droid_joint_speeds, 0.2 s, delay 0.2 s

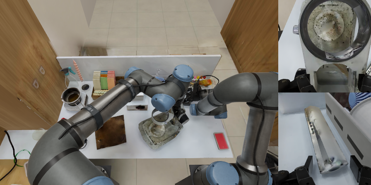R joints -90 -130 -125 8 147 -63, 528 -221 16, 23 83 -51, 96 -26 0, 62. L joints -128 -92 -100 -78 90 -158, 306 -111 238, 0 1 -100, 88 48 0, 65. Camera -93 48 1008, 56 1 -83, -1 -100 -2

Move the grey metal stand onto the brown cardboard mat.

[0.00, 0.03, -0.12, 0.08, 0.00, 0.00, 0.29, 0.45, 0.46, -0.34, -0.15, 0.00, -0.28, 0.72]
